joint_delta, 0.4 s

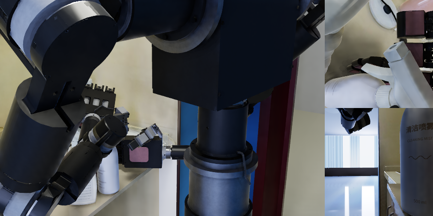R joints 132 -99 -155 8 18 -61 116, 470 -62 122, 20 63 75, 31 69 -66, 100, tips -33 87 166, 24 194 215, 20 221 190, 20 239 159. L joints 57 88 154 76 103 -18 62, 499 -22 209, -6 -90 -42, -100 7 0, 21, tips -22 -99 154, -31 -130 148, -40 -134 111, -39 -152 86. Torso joints 103. Base. Camera -516 817 757, 64 -69 -34, -73 -68 0

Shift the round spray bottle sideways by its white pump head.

R500500500500500500500499t499500499r501500500 L502505492490531504475491t502500500i503502498m501505496r500506495 B500500500
